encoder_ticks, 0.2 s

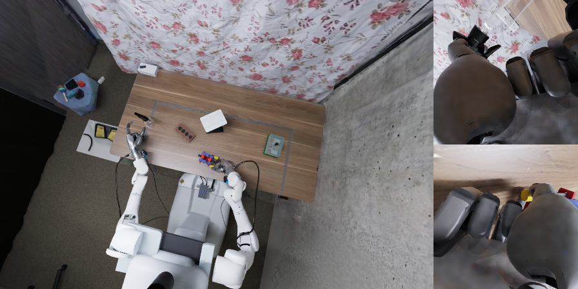R joints -58 -26 -25 -124 -33 -56 54, 403 -31 34, -33 70 -63, -73 24 64, 13, tips -24 -159 231, -23 -179 231, 0 -139 141, 17 -145 132, 34 -150 121. L joints 75 19 -10 -95 -1 -3 35, 531 501 132, 96 -20 -20, 19 98 -8, 84, tips -53 123 235, -54 223 233, -8 139 139, 10 147 132, 30 150 125. Camera 310 -83 1305, 19 5 -98, 25 -97 0
1385,1754,1768,634,1671,1416,2660,13,-24,-159,231,-23,-179,231,0,-139,141,17,-145,132,34,-150,121,2904,2268,1936,966,2041,2018,2450,84,-53,123,235,-54,223,233,-8,139,139,10,147,132,30,150,125

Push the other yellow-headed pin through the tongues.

1386,1756,1765,634,1670,1415,2659,0,-24,-159,231,-23,-179,231,0,-139,141,17,-145,132,34,-150,121,2904,2268,1936,966,2041,2018,2450,85,-53,124,236,-54,222,233,-8,139,139,10,147,132,30,150,125
